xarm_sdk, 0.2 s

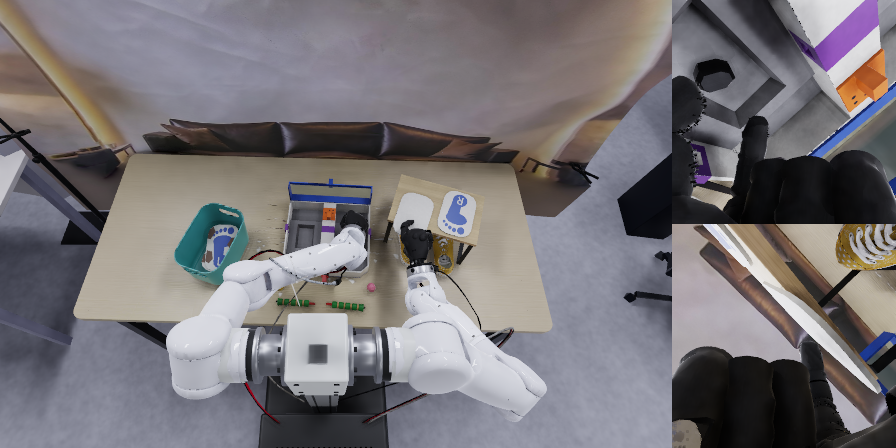R 440 -304 161, 66 -12 -74, -73 13 -67, 63, tips -62 -102 199, -42 -181 205, -42 -128 96, -29 -131 86, -8 -124 84. L 498 -104 56, 0 0 -100, 100 -8 0, 39, tips -22 127 203, -14 172 189, -28 134 93, -16 135 89, 2 128 78. Camera -147 -24 1279, 49 -2 -87, -2 -100 1
right.set_servo_cartesian([440.4, -303.8, 160.6, -138.0, -0.3, -100.2])
right.set_gripper_position(580)
right.move_thumb(-62.3, -101.8, 199.3)
right.move_index(-41.9, -181.5, 205.4)
right.move_middle(-42.1, -127.9, 96.2)
right.move_ring(-28.7, -131.1, 86.1)
right.move_little(-8.0, -123.9, 83.5)
left.set_servo_cartesian([497.5, -104.3, 56.0, 179.9, 0.1, 85.3])
left.set_gripper_position(341)
left.move_thumb(-22.5, 127.2, 202.6)
left.move_index(-14.1, 172.2, 188.9)
left.move_middle(-28.3, 133.9, 93.0)
left.move_ring(-16.0, 135.4, 89.3)
left.move_little(2.2, 127.9, 77.9)

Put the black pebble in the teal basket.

right.set_servo_cartesian([440.3, -304.1, 160.6, -138.0, -0.3, -100.2])
right.set_gripper_position(600)
right.move_thumb(-61.9, -102.1, 199.4)
right.move_index(-41.3, -181.0, 205.2)
right.move_little(-8.1, -124.0, 83.5)
left.set_servo_cartesian([496.7, -103.4, 41.0, 179.9, 0.1, 83.8])
left.set_gripper_position(336)
left.move_thumb(-22.5, 126.7, 202.8)
left.move_index(-14.2, 172.4, 189.0)
